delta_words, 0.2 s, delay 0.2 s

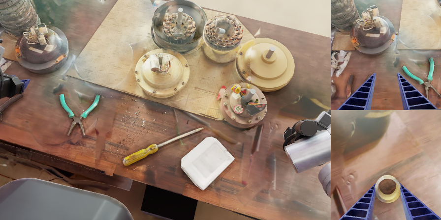R 416 937 261, 31 88 35, 76 0 -65, 47. L -425 819 428, 19 76 62, 96 0 -29, 46. Camera 972, 0 93 37, 100 0 0

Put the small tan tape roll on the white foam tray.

R left 62 up 44 near 11 ccw 4 close 44 L tipaway 0 open 1
